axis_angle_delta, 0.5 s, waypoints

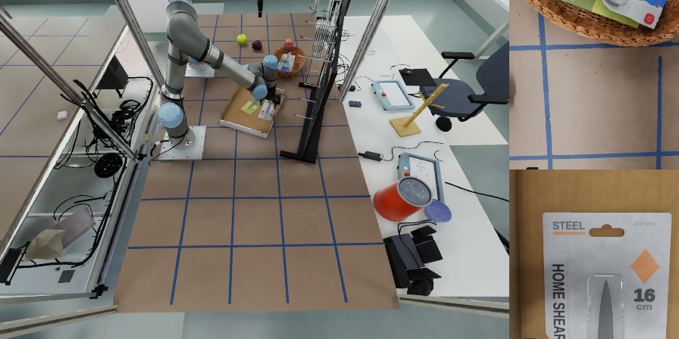R 515 -109 37, -2 0 -100, -95 32 2, 88. L 469 371 354, 0 0 -100, 0 -100 0, 87. Camera 433 -1113 997, -1 48 -87, 100 -1 -1

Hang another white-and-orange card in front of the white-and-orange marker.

right position: 0.2 0.0 -0.4; rotation: -0.34 0.20 -0.92 0.4
left position: 0.0 0.0 0.0
